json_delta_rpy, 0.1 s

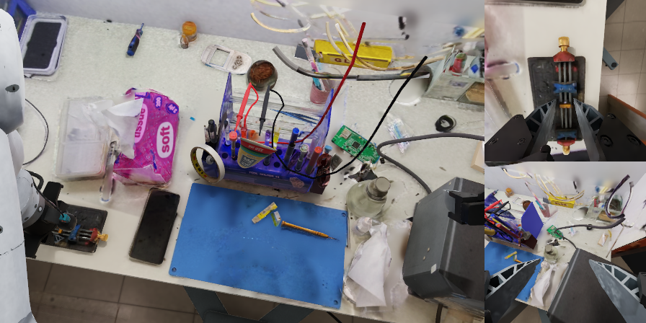R 352 -305 264, 54 13 -83, 25 -97 1, 82. L 217 404 23, 0 0 -100, -100 -1 0, 30. Camera 121 2 790, 38 7 -92, 18 -98 0

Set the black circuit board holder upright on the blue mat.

{"left": {"position": {"x": 0.0, "y": 0.0, "z": 0.9}, "rotation": {"roll": 0.1, "pitch": 0.1, "yaw": -0.2}, "grip": 0.34}}
